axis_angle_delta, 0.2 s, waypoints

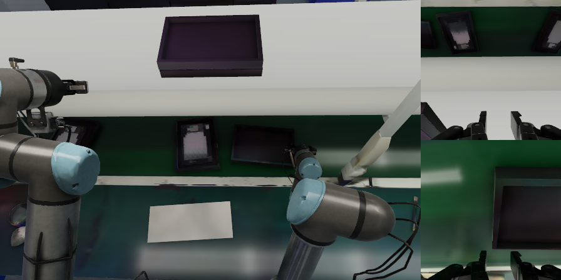R 678 -320 107, 75 -8 -66, 11 99 0, 34. L 481 381 716, 70 1 -71, 0 100 0, 35. Camera 2 3 1223, 53 6 -84, 3 -100 -5

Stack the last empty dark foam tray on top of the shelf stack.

right position: 1.2 -0.2 -7.6; rotation: 0.29 0.94 -0.21 0.1; gripper: 3.4
left position: 0.0 0.0 0.0; gripper: 3.4
